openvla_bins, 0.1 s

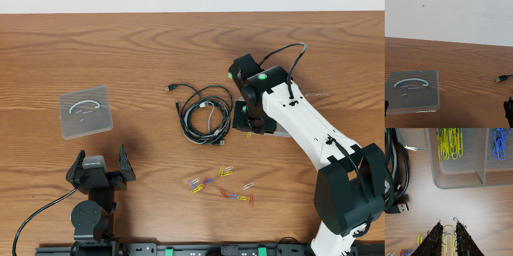R 152 0 845, 3 33 94, 98 15 -9, 7. L -213 59 763, -10 -88 46, 99 -12 -2, 86. Camera 897, -3 -34 -94

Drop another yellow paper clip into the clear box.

130 117 133 129 128 128 0 128 128 128 128 128 128 253
